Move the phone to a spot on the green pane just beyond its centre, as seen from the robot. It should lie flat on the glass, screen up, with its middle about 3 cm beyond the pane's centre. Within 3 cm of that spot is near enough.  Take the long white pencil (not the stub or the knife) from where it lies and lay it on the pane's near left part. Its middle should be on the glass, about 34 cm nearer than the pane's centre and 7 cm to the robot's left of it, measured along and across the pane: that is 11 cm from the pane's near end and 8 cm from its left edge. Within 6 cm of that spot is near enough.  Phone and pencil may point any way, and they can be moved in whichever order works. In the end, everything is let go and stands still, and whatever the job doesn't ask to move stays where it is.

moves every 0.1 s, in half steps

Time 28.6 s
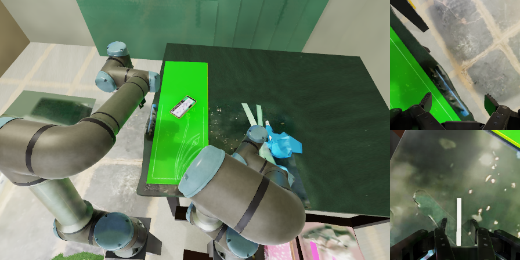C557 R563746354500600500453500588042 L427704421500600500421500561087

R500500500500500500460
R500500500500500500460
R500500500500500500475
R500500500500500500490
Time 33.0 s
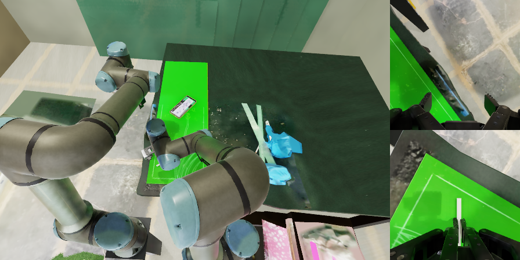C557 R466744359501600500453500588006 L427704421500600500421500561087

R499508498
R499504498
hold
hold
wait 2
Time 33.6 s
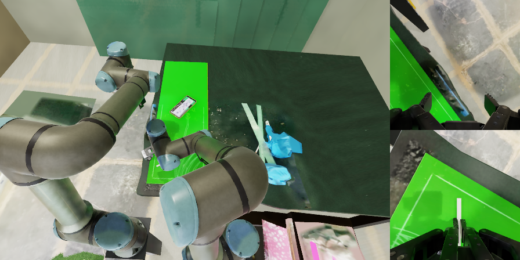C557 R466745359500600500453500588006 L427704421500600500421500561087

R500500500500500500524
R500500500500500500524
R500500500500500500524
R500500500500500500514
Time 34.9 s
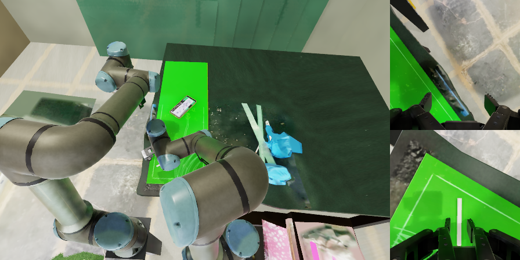C557 R466743359501600500453501588031 L427704421500600500421500561087

R502440501500500500508
R505426503501500502508
R535422505501500502540
R564424505501500502534
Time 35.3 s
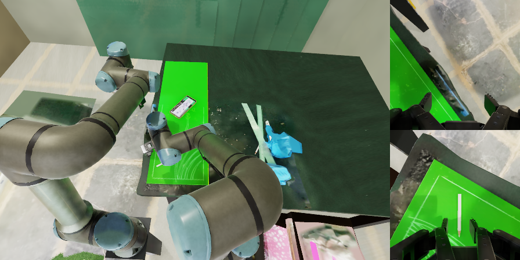C557 R469731359500600499453500588046 L427704421500600500421500561087

R591444506500500500540
R597462504500500500536
R590478504500500500524
R578480505502500499511
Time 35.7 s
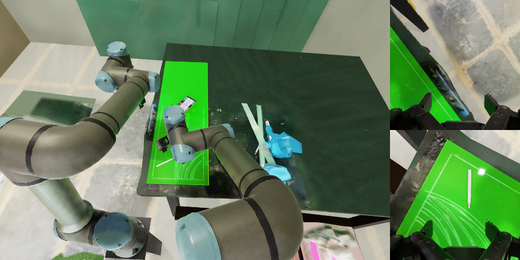C557 R486724360500600500453500588087 L427704421500600500421500561087

R557484503
R546488502
R525494499
R513498501
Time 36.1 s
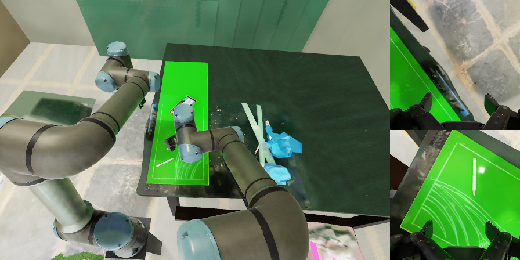C557 R493723360500600500453500588087 L427704421500600500421500561087

hold
hold
hold
hold
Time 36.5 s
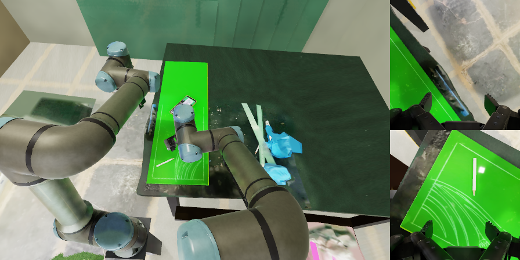C557 R493723360500600500453500588087 L427704421500600500421500561087

hold
hold
hold
hold
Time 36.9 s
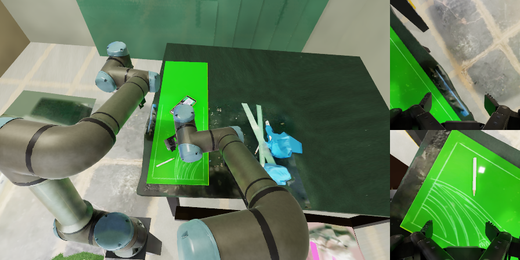C557 R493723360500600500453500588087 L427704421500600500421500561087

hold
hold
hold
hold
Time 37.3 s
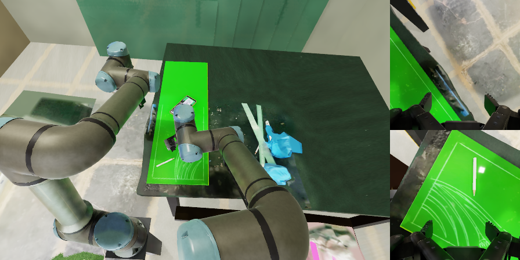C557 R493723360500600500453500588087 L427704421500600500421500561087

done
